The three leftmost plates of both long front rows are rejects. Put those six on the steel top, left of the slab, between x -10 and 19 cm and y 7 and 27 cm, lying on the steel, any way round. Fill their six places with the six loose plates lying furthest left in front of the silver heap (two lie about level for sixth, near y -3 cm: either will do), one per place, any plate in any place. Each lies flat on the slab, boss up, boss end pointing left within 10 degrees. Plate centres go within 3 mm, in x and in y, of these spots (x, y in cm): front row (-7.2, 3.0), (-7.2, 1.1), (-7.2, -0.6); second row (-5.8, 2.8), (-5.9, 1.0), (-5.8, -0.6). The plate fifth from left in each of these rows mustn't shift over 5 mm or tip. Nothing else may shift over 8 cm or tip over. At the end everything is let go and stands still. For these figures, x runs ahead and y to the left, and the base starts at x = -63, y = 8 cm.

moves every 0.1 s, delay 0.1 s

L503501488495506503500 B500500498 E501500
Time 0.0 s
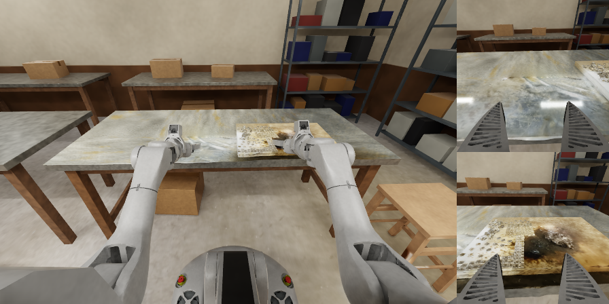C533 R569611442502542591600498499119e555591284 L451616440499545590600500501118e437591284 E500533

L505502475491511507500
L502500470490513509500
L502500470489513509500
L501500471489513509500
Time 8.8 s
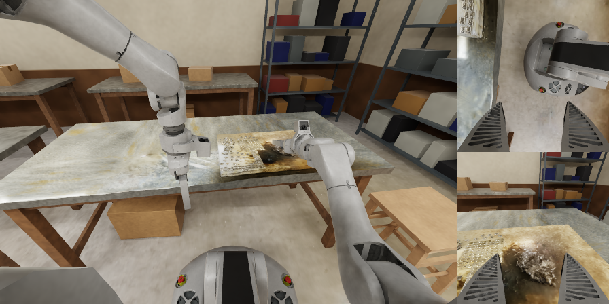C533 R570609444503542591600498498119e554589287 L464619368500600500526500403118e437473316 E500533

B522493494
B522493494
B522493494
B522493494
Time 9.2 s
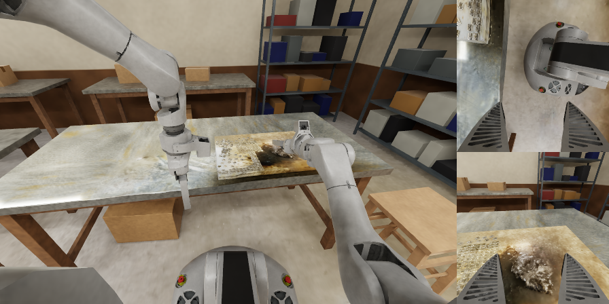C533 R565612440502542591600498498119e550592283 L459622364500600500526500403118e433476312 E500533

B522493493
B522494494
B522494494
B522494494
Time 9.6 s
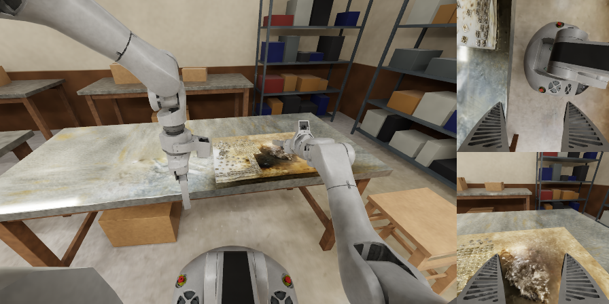C534 R570611442503542591600498498119e554592285 L464622366500600500525500403118e437475315 E500533

B522493494
B521493494
B521493494
B521493494
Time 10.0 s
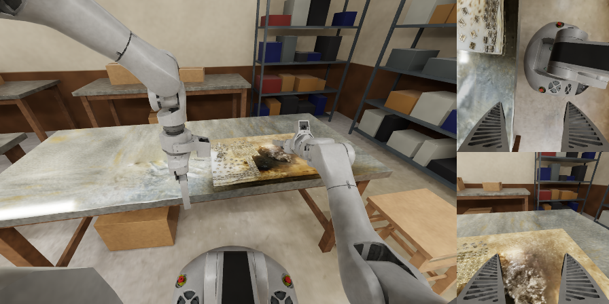C532 R569608443502542591600498498119e555588286 L464618366500600500526500404118e437472314 E500533

B522493494
B522493494
B522493494
B522493494
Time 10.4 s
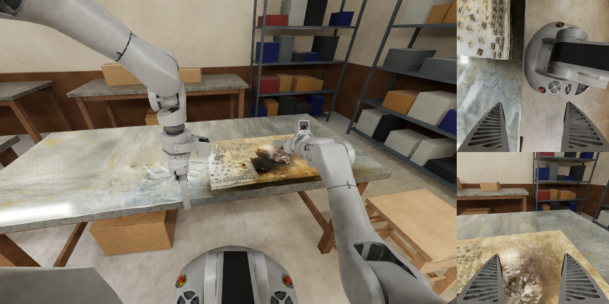C533 R568610442501542591600498499119e555590285 L463620364500600500527500404118e437474312 E500533

B522493494
B522493494
B522493494
B522493494
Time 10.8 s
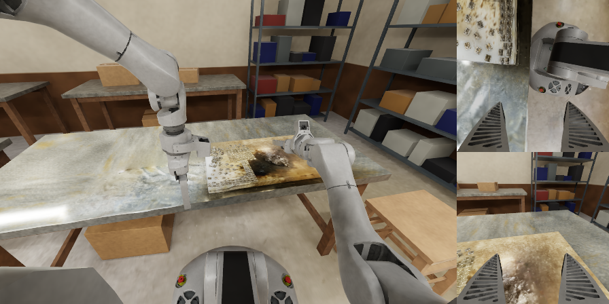C533 R568609440502542591600498498119e553590282 L462619363500600500526500403118e436473311 E500533

B522494494
B522494493
B522494494
B522493494
